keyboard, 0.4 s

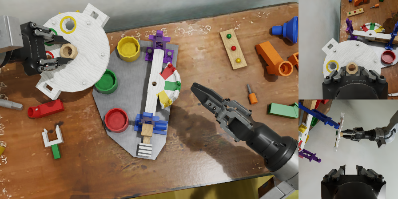R 73 621 164, -78 -12 61, -23 -86 -46, 29. L -179 679 260, 42 86 28, 16 24 -96, 31. Camera 864, -2 97 23, 100 2 0

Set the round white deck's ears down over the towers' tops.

L> d44 r25 s11 i1 q9 l5 x31
